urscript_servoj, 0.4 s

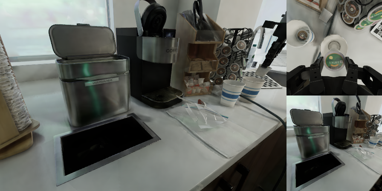R joints -232 -81 94 -108 -81 -60, 485 -346 196, 17 2 -98, 15 -99 1, 45. Camera 261 453 307, 76 -50 -41, -54 -84 2
servoj([-4.0501, -1.4122, 1.6360, -1.8863, -1.4223, -1.0531])
rq_move(120)

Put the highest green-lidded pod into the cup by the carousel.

servoj([-4.0270, -1.3761, 1.6465, -1.9348, -1.4244, -1.0308])
rq_move(240)
